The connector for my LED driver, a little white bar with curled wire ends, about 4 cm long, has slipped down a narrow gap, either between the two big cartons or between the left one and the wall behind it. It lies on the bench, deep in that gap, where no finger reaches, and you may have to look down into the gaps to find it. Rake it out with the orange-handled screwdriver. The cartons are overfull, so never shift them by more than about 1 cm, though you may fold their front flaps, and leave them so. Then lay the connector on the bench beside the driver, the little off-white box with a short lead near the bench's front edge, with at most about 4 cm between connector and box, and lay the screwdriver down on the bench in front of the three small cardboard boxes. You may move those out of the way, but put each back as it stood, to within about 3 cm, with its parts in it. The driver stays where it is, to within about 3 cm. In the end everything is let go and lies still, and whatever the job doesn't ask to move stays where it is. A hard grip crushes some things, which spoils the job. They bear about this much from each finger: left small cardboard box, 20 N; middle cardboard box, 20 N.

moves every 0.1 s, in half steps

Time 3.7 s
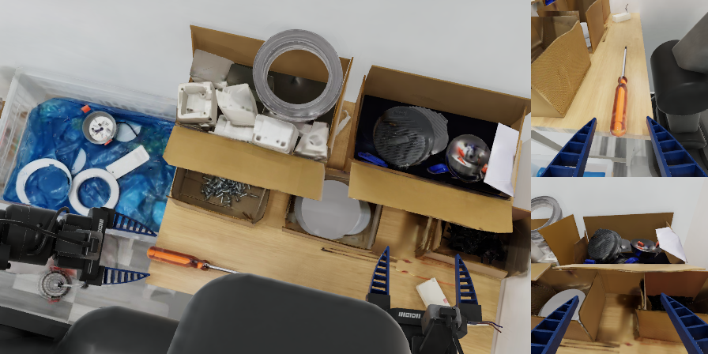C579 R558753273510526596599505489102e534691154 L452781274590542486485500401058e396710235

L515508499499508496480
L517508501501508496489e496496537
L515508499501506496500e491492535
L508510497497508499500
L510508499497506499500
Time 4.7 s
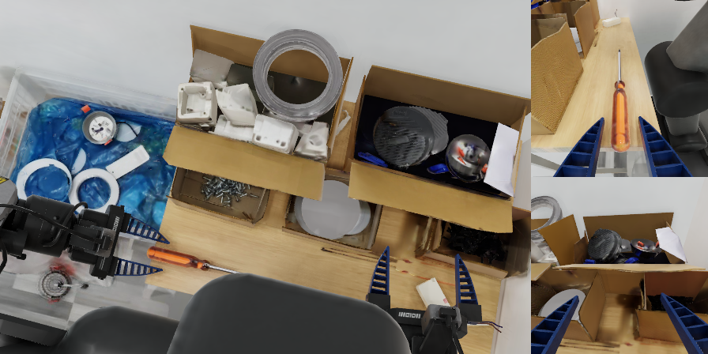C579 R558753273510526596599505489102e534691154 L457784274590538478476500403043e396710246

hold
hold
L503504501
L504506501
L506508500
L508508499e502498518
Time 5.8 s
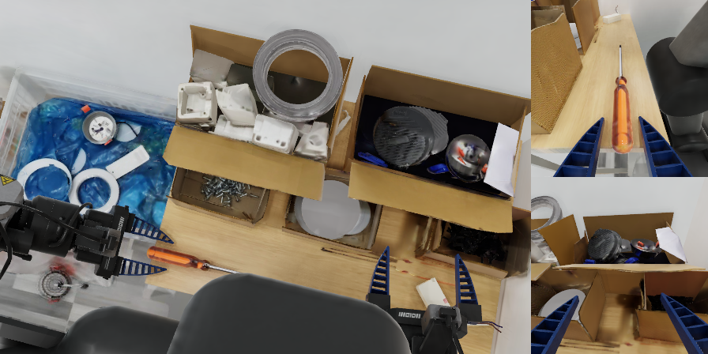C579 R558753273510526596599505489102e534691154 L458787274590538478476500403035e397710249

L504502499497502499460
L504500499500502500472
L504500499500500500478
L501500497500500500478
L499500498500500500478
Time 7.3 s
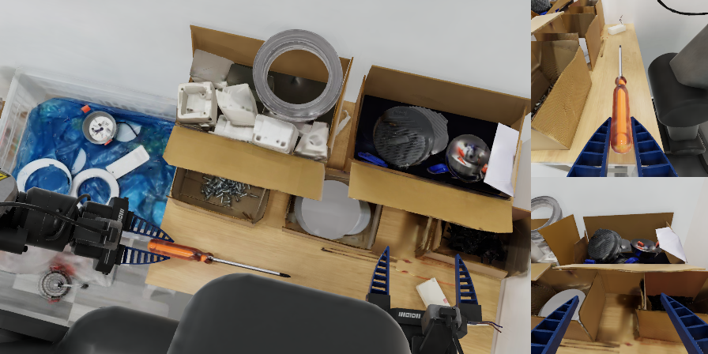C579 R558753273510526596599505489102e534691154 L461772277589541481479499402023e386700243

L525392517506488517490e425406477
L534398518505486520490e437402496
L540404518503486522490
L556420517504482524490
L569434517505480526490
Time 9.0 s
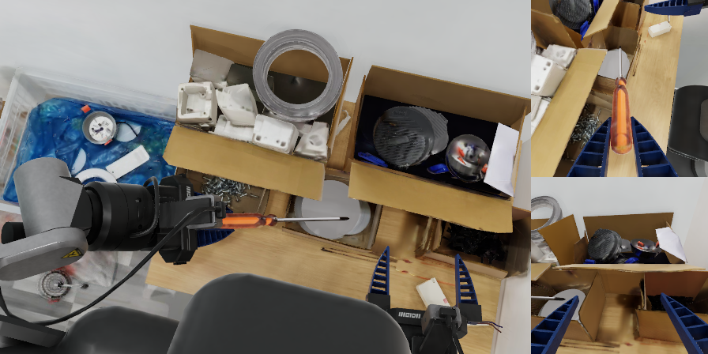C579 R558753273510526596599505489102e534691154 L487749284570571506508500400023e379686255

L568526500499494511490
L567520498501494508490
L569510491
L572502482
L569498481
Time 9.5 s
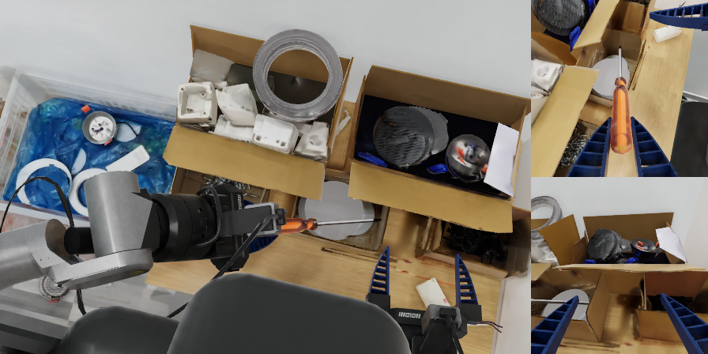C579 R558753273510526596599505489102e534691154 L504753282566575508512500401023e395706257

L546496486
L539496489
L535500492
L537498490
L529500492
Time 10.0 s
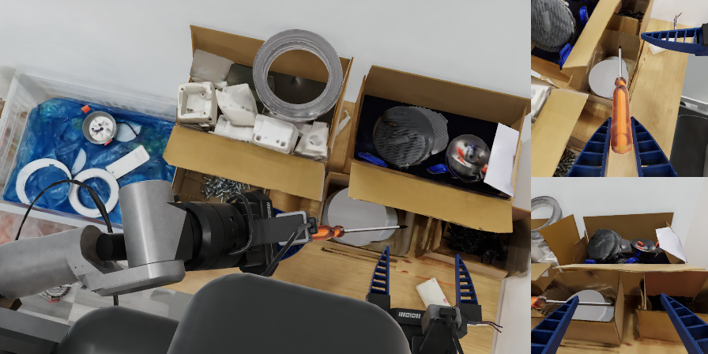C579 R558753273510526596599505489102e534691154 L513753279566575508512500401023e405712258

L523500494
L520498495
L516498497
L514500497
L511500496
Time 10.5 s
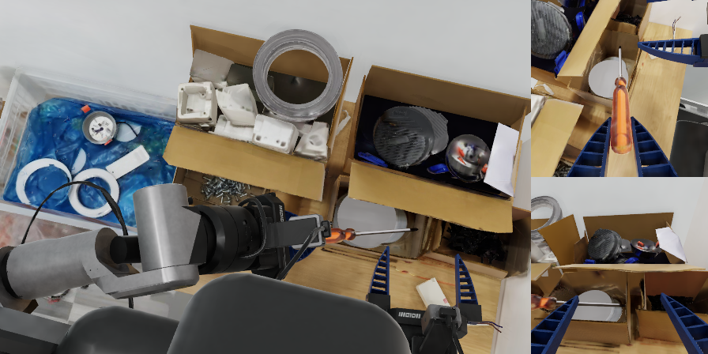C579 R558753273510526596599505489102e534691154 L517753278566575508512500401023e409714258

L511500496
L514500497
L510500499
L506498498
hold
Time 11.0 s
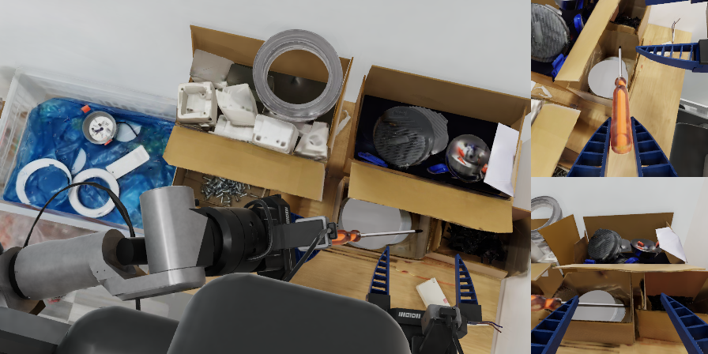C579 R558753273510526596599505489102e534691154 L519753278566575508512500401023e410715258

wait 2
L491490503500502500490
L479482507503504501490
L452460521505510502490
L432442525508514504490
L434438537513516506490
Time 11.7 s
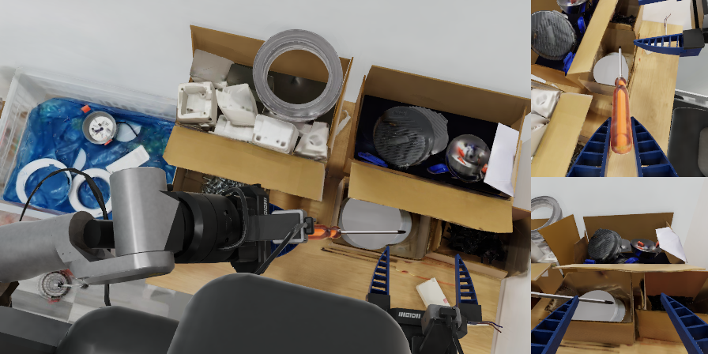C579 R558753273510526596599505489102e534691154 L509744280565576504503503400023e403708264

L445442536513520508490e454426564
L467452541516524509490e478426577
L485460543519528513490
L495464542517530513490
L498464543517530511490
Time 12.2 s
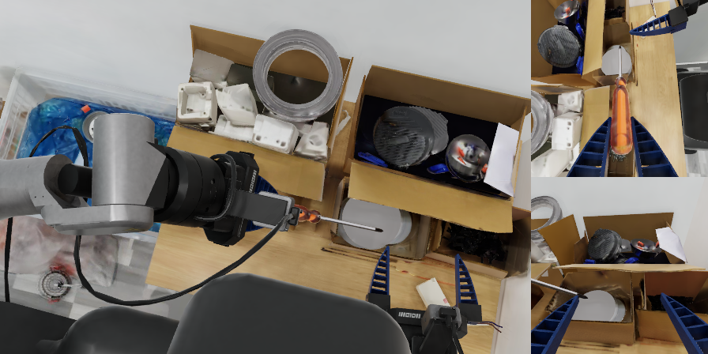C579 R558753273510526596599505489102e534691154 L503734288557582499477515404023e401693281

L502466542518530511490e517432564
L505468539519530513490e521426562
L507472533517532513490
L512474528517532511490
L517474526517530511490
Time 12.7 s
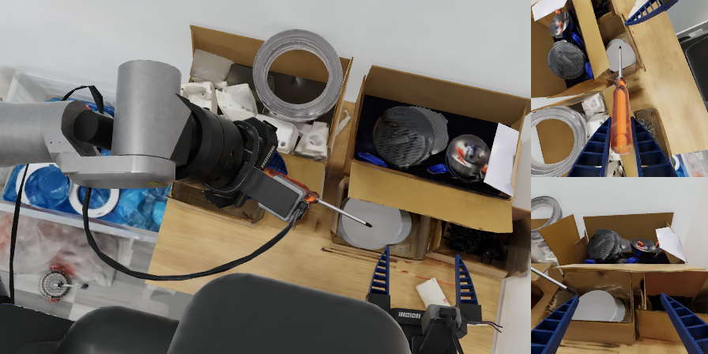C579 R558753273510526596599505489102e534691154 L504727296549587497451524416023e407681293

L518474523515530514490e542436543
L518472523515532512490e539426540
L514474529519532513490
L517476524517530513490
L520476514515532512490
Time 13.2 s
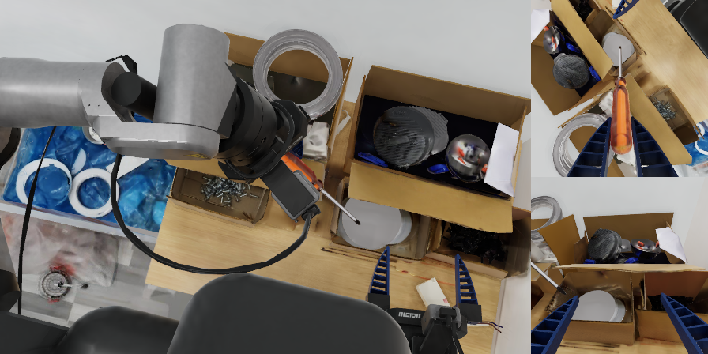C579 R558753273510526596599505489102e534691154 L509720302536593498424528441023e420667302

L523476511517532511490e544438519
L522478509517530511490e544430517
L521476512517530513490
L522478509517532513490
L525478506517532511490
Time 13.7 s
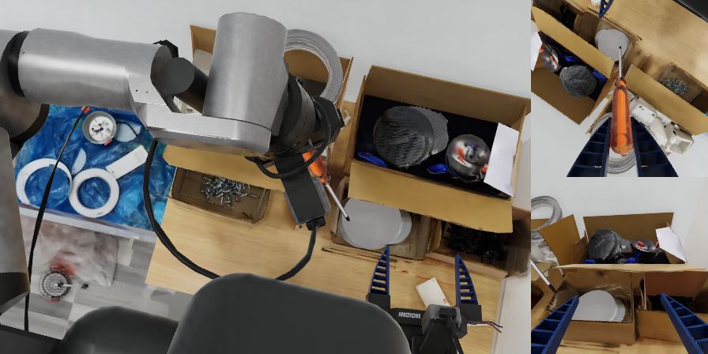C579 R558753273510526596599505489102e534691154 L514715304526597503408526470023e432655305

L523478507515530512490e547442501
L524478502515530514490e547434497
L525476504519530513490
L527480497517532511490
L528480497515532512490
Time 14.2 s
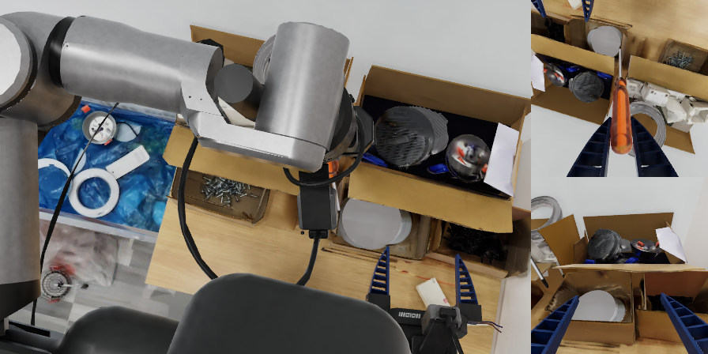C579 R558753273510526596599505489102e534691154 L520710304517598510401517501023e444644304

L528480497517532513490e549446483
L528480495517532513490e548438479
L525478498517530511490
L525480498515528512490
L518486498511520509490
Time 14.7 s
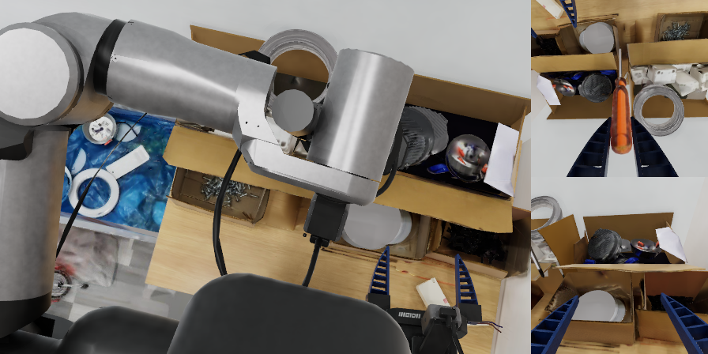C579 R558753273510526596599505489102e534691154 L527705302511597520405504529023e455635300

L514492497508512504490e519460481
L504496501e506464485
L498494507
L498498505
hold
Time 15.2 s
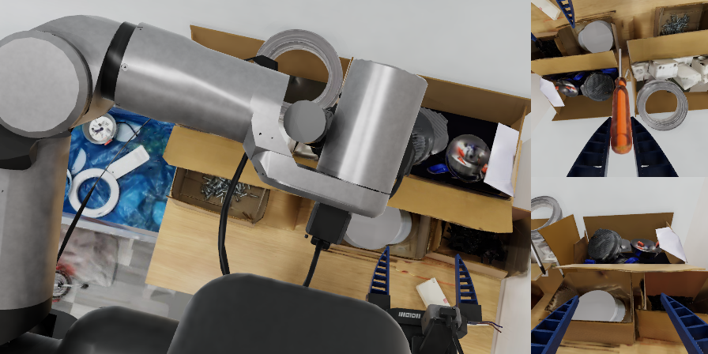C579 R558753273510526596599505489102e534691154 L528705302510597522406502533023e457631298

hold
L503520522506498500490
L510542543515498499490
L508544537513498500490
L506544536513500500490
L510546547515500499490e516508497
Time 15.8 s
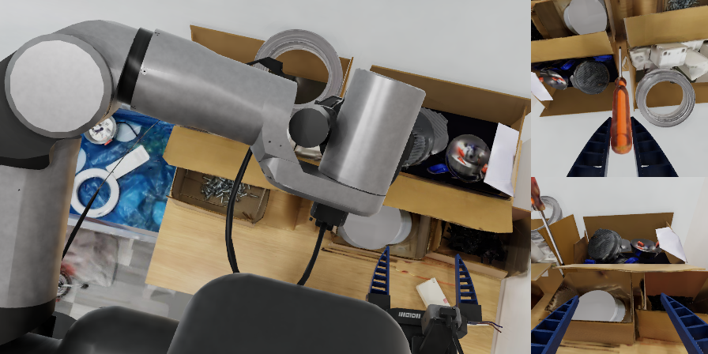C579 R558753273510526596599505489102e534691154 L530713312511594533405500533023e459634298

L507542538513498500490e516506497
L507540540515498499490
L512542540514500497490
L506542536513500500490
L505524520506500500490
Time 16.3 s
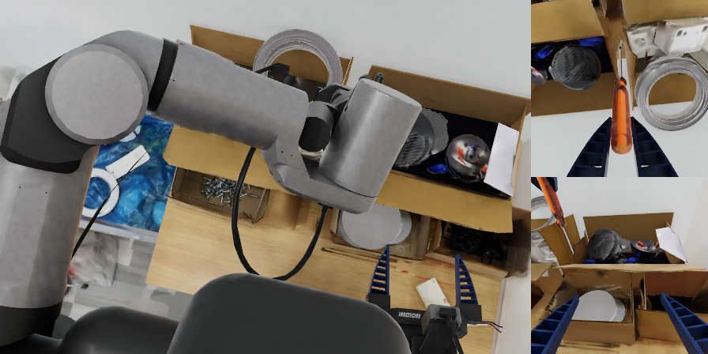C579 R558753273510526596599505489102e534691154 L532723322512589543405497532023e463638298

L505520515504500501490
L505520520506498500490
L504522518506498500490
Re500500500 L503512508e501514504
L502510506
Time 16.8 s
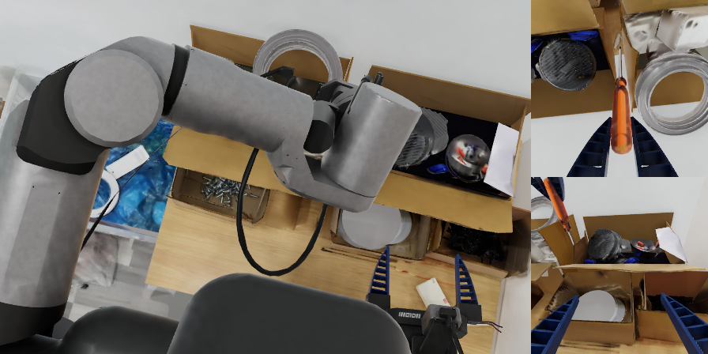C579 R558753273510526596599505489102e534691154 L533727325511587547405496530023e465641298

L504510507502500499490
Re500500500 L504506507e501512502
L501506504502502499490
L504508505502500499490
L504508505504500499490
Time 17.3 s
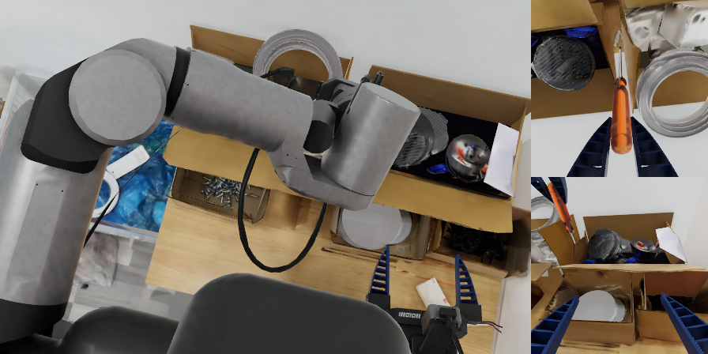C579 R558753273510526596599505489102e534691154 L534728327512587549405496531023e465643299

Re500500500 L503506503e501508502
L501506504
L503506503
L504504505
L504504501
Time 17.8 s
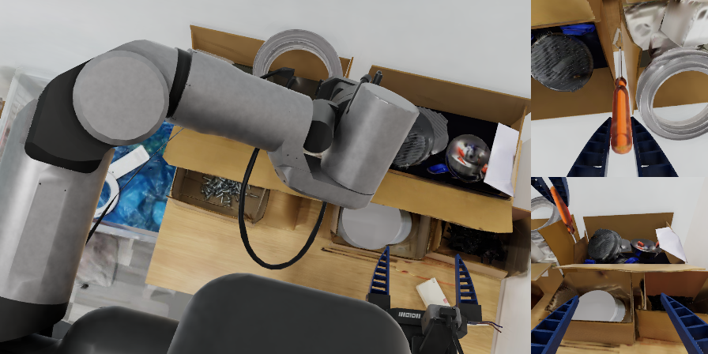C579 R558753273510526596599505489102e534691154 L534730329512586550405495530023e465645299

hold
hold
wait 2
L502504499
L500508500502500499490
L500510500
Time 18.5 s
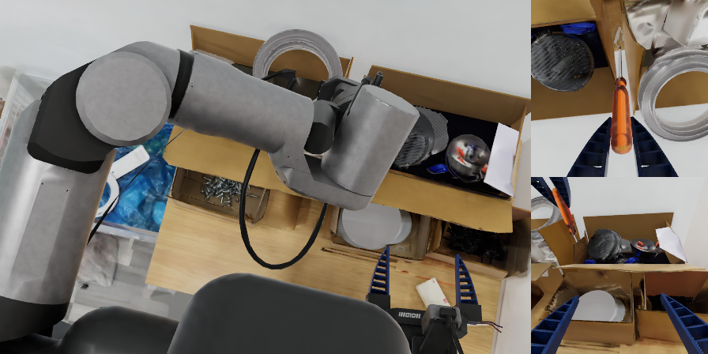C579 R558753273510526596599505489102e534691154 L534731329512585551405496530023e466646299

L499512498
L500512500
L501512502
Re500500500 L500508500e501510502
L500508500
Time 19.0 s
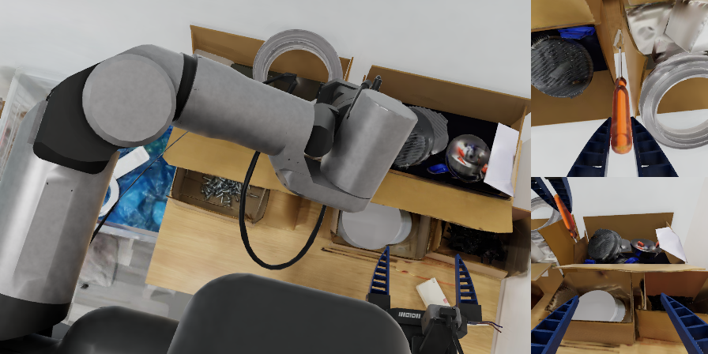C579 R558753273510526596599505489102e534691154 L534734329512585551405495531023e466648299

L500510500
L502510499
L502510499
Re500500500 L500508500e500508500
L500508500
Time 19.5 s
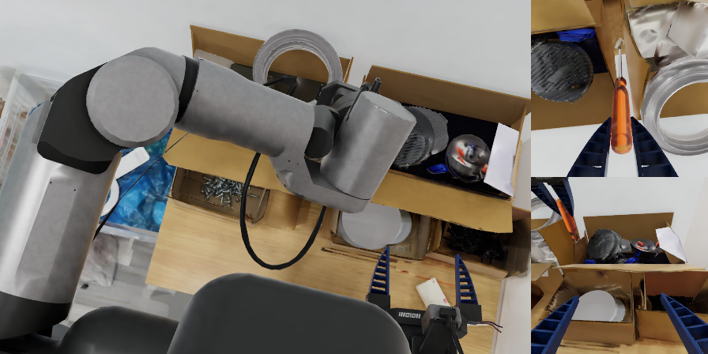C579 R558753273510526596599505489102e534691154 L535736329512585551405496531023e466649299

L500508500
L500506500
L500500500
L500500500
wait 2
L499474496
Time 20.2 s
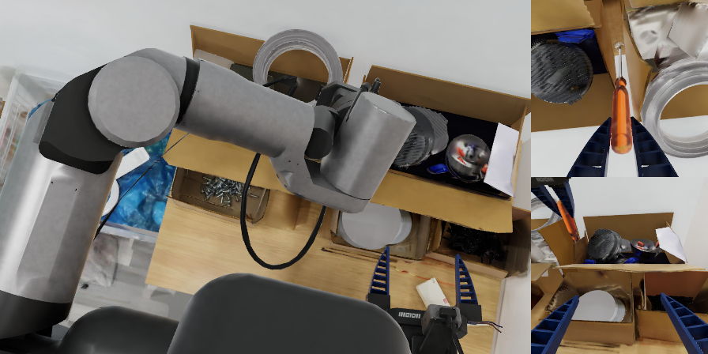C579 R558753273510526596599505489102e534691154 L534736329512585551405495531023e466650299

L500446494
L504458501
L505484509504502499490
L501502510
L502504512504500499490
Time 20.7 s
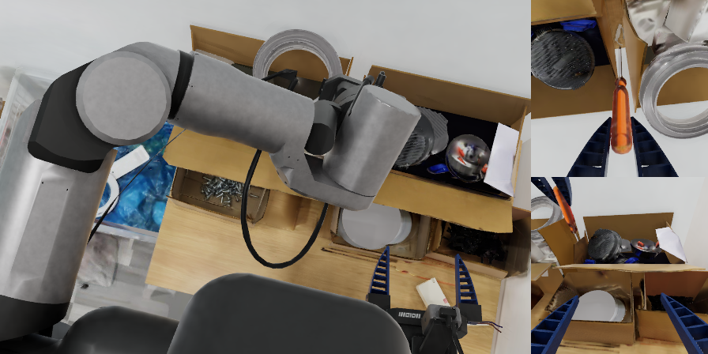C579 R558753273510526596599505489102e534691154 L535730330513585552405496531023e466646299

Re500500500 L501502508e502504499
L501502504
L502502506503500501490
L502502506
hold
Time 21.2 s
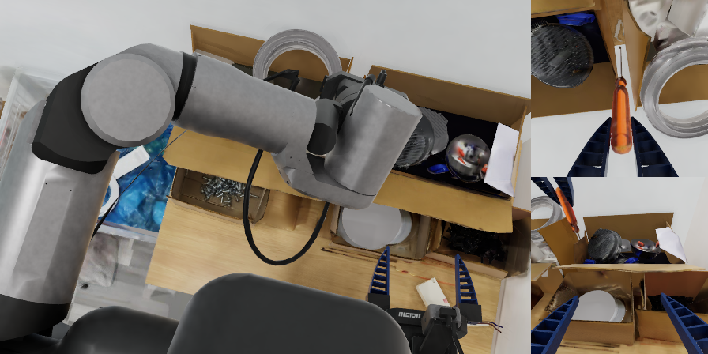C579 R558753273510526596599505489102e534691154 L536730331513584553405495531023e466647299

hold
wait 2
L500504500
L501508502
L499512503
L499512503
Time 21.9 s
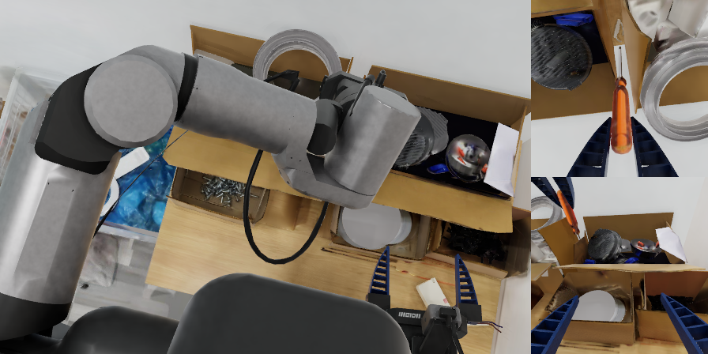C579 R558753273510526596599505489102e534691154 L536732331513584553405495531023e467648299

L501512502
L501510502
L501510502
L501510502
L500510500
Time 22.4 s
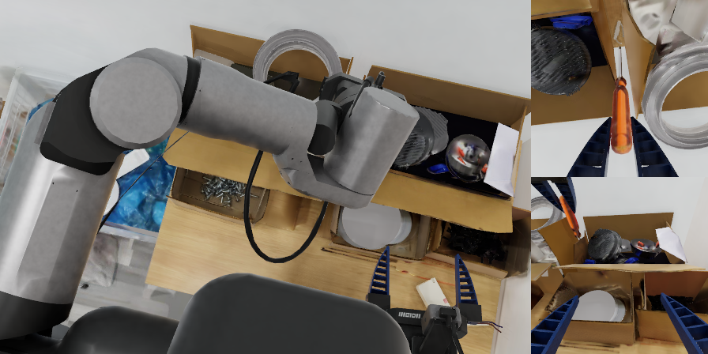C579 R558753273510526596599505489102e534691154 L536735332513584553405495531023e467650299

L500510500
L501512502
L501510502
L499508503
L501506502
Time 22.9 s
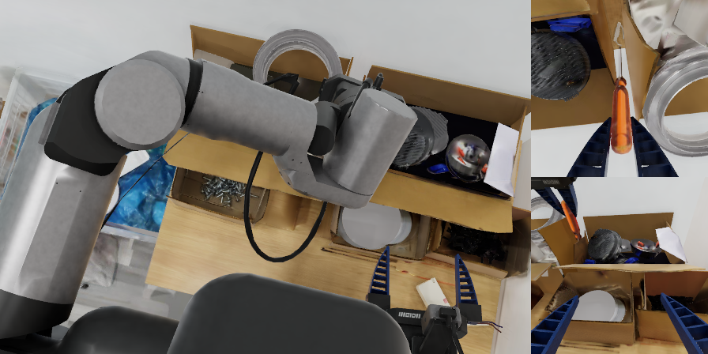C579 R558753273510526596599505489102e534691154 L536737332513584553405495531023e467651299

L501508502
L500508500
L500506500
L500506500
L500506500
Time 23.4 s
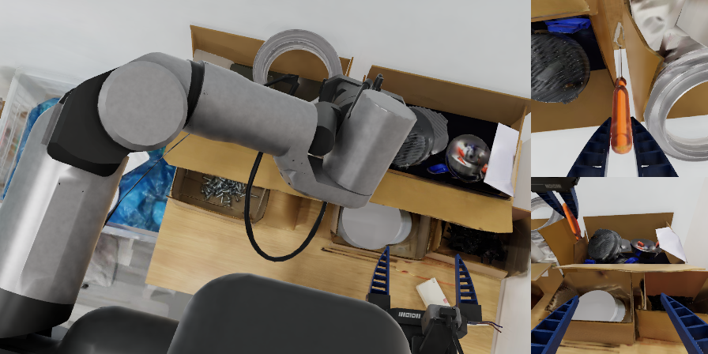C579 R558753273510526596599505489102e534691154 L536738333513583554405495531023e467652299

L500500500
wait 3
L498500494
L496498489496500499490
L490496465489500499490
L484496448485500501490
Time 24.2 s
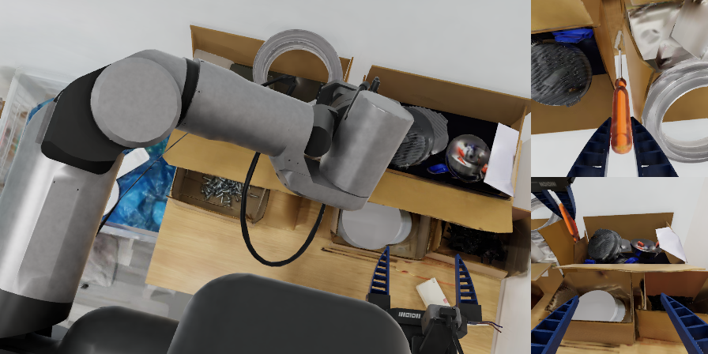C579 R558753273510526596599505489102e534691154 L534738328513586550405496531023e466651299

L492496463492500501490
L493496468492498501490
L492496465490498501490
L492496463491500499490
L495498479
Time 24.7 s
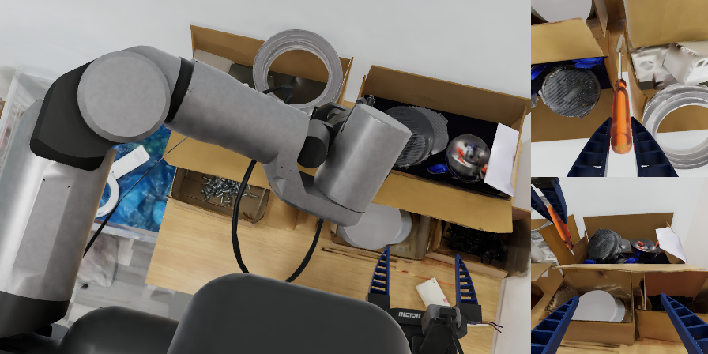C579 R558753273510526596599505489102e534691154 L532738319512589543405498531023e465649300

L497498484496500501490
L496498482494500502490e503484497
L496498482e503482497
L495496487498500501490
L496498489
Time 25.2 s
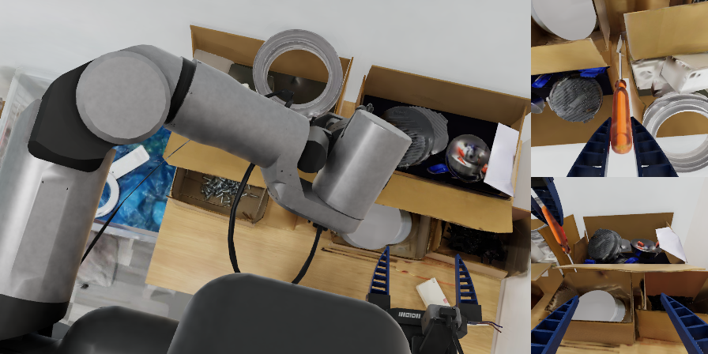C579 R558753273510526596599505489102e534691154 L531737315511591540405498531023e465647299

L497498491497500499490
L497498491496500499490
L499498490
L499498492
L501498496e503488497
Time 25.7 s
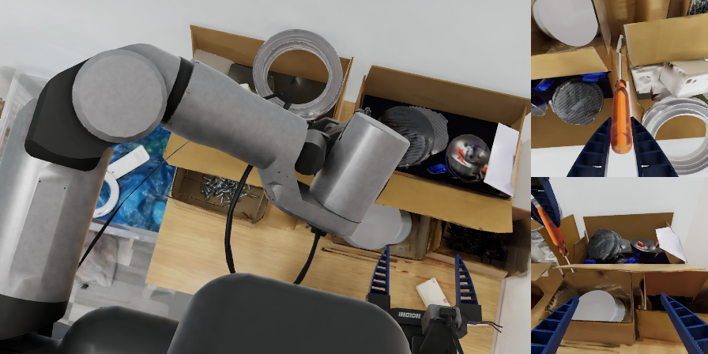C579 R558753273510526596599505489102e534691154 L531737313511592538405498531023e465647299

Le505488496
hold
hold
hold
L497500486491500503490
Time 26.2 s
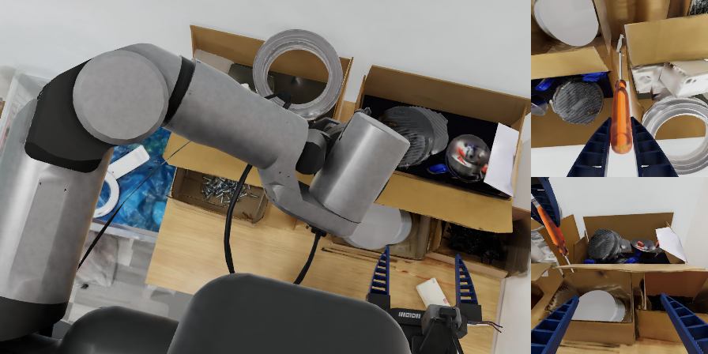C579 R558753273510526596599505489102e534691154 L530737313510592537405498531023e465645299

L495500472481500506490
L495498466480500505490
L492498469486500503490
L492500477490500501490
L495500480492500501490
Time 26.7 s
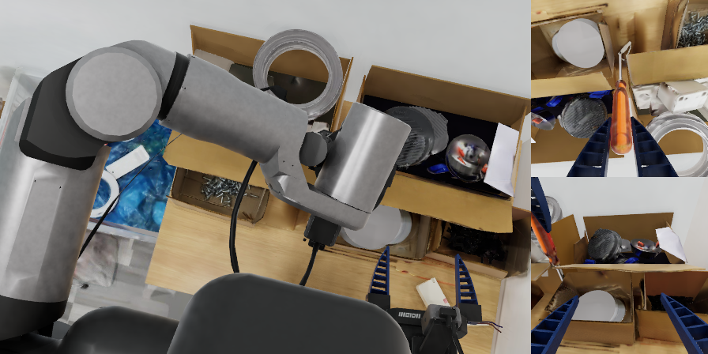C579 R558753273510526596599505489102e534691154 L529738305507597525405499532023e464645299

L497500484492498503490
L499500485494500502490
L501500489496500499490
L500500487496500499490e503490497
L500500487494500502490e505488496
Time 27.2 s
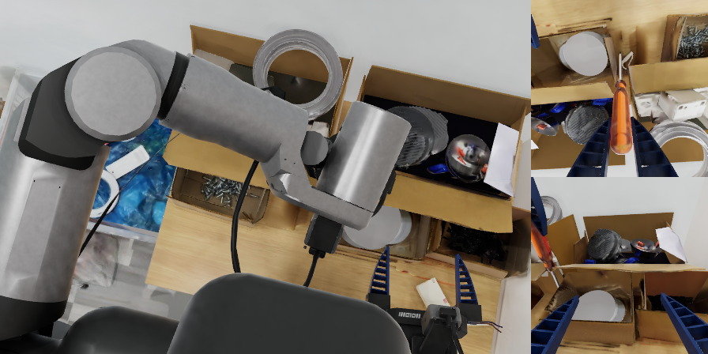C579 R558753273510526596599505489102e534691154 L528738302506598519405500531023e464645299

L497500491
L499500492498500501490
L499500496
hold
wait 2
L500482513
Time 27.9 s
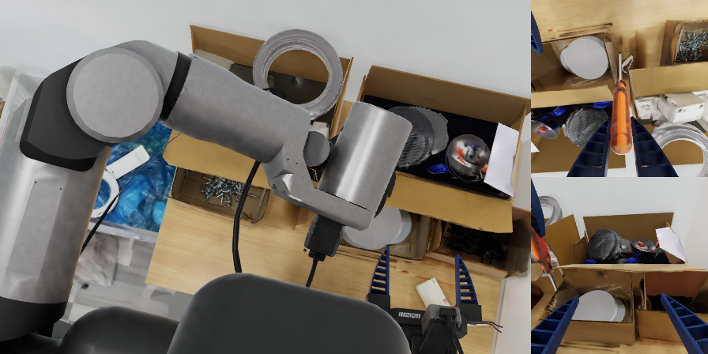C579 R558753273510526596599505489102e534691154 L528738300505598518405499531023e464645299

L500464525499498503490
L500468532504496501490
L501486523506496498490
L499496515506498500490
L497498516506498500490
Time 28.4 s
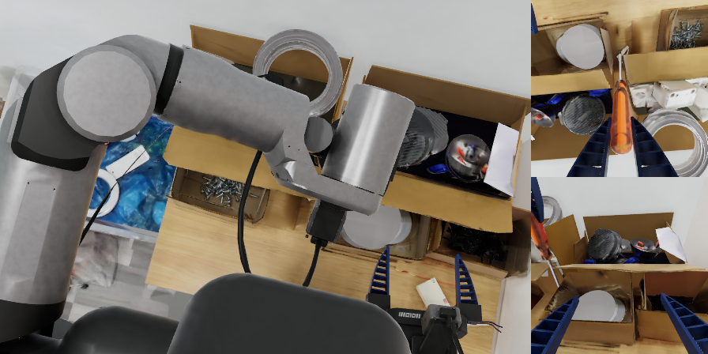C579 R558753273510526596599505489102e534691154 L528733306504598521404498530023e464642299

L496498514506498500490
L496498512e501484496
L498496513506500498490e501484496
L498496511
L498500505
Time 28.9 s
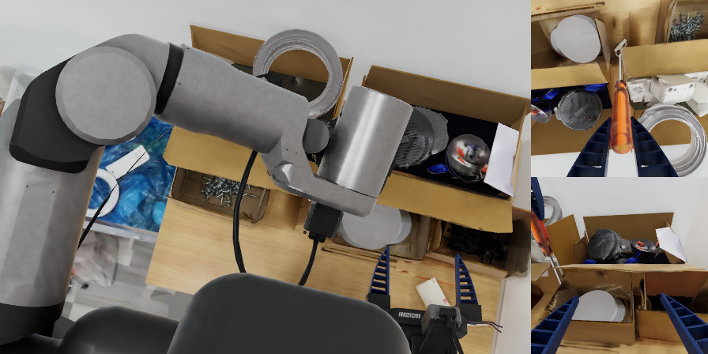C579 R558753273510526596599505489102e534691154 L527733308505597524404497529023e464640299

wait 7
L501504502
L501508502
L500510500501498502490
L499512498
L499512498
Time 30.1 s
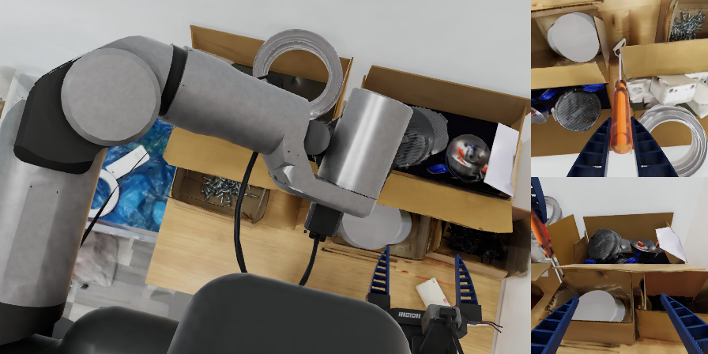C579 R558753273510526596599505489102e534691154 L527734308504597525404497528023e464641298

L498514501
L500510500
L499508498
L501506497
L501508497
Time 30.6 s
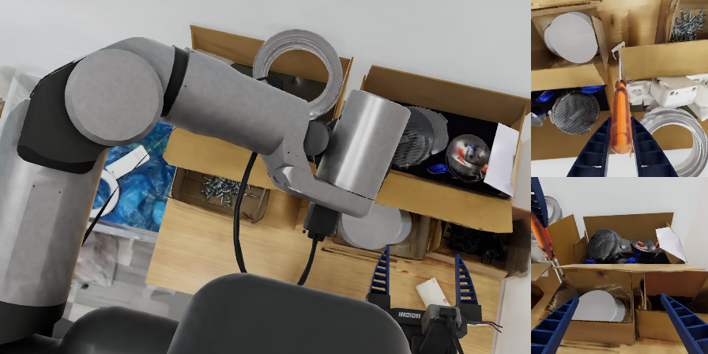C579 R558753273510526596599505489102e534691154 L527736309504597525404497528023e464642299

L501508497
L500500500
L500500500
L500500500
L500500500
L502500480499512503490
L502500463498526505490
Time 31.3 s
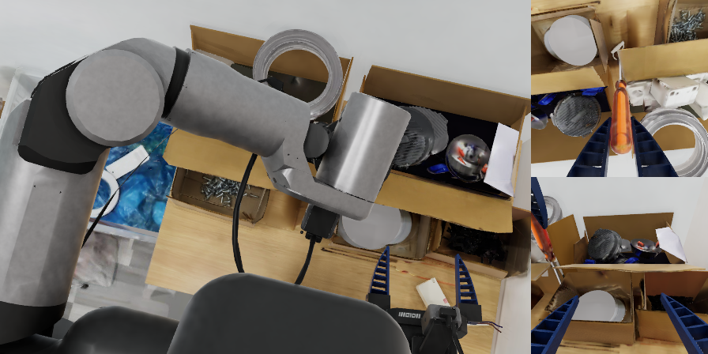C579 R558753273510526596599505489102e534691154 L526736307504597525406495534023e464642299

L502502451495530504490
L503502448492530503490
L495506447493530498490
L487506449492528496490
L482508453492526494490
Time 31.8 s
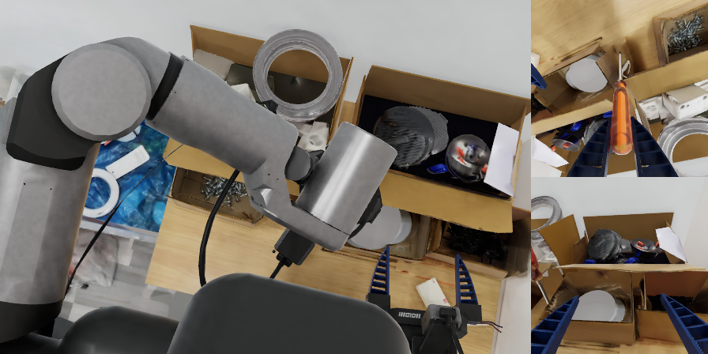C579 R558753273510526596599505489102e534691154 L525738294510598518418498558023e462641300

L485508463494522494490
L486504467494518496490
L490502476495512498490e484512508
L490500478495510498490e484512508
L492502477497508497490
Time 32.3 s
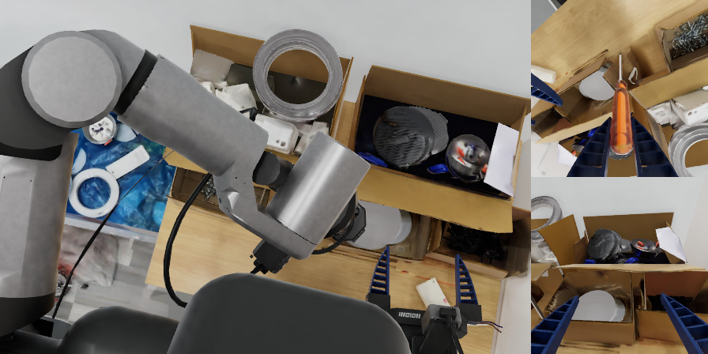C579 R558753273510526596599505489102e534691154 L522738289516598513426503568023e456642302

L492500477497508499490
L494500481497508499490
L495504485497508499490
L496506489497506499490
L496506489497506499490
